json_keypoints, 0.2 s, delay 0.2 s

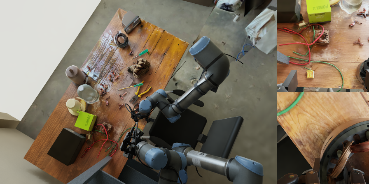R 352 117 39, -5 9 -99, 79 -60 -10, 31. L 371 307 425, 49 0 -87, 0 -100 0, 88. Camera 326 250 1440, 10 -20 -98, -90 -44 -1
{"right": {"points": [358.3, 105.7, 158.1, 332.0, 132.3, 41.2, 372.9, 101.4, 36.3]}, "left": {"points": [312.6, 307.2, 529.3, 371.4, 253.3, 424.8, 371.1, 360.9, 424.5]}}

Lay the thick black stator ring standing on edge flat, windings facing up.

{"right": {"points": [358.0, 105.5, 158.0, 324.5, 137.6, 42.0, 380.0, 95.8, 35.4]}}
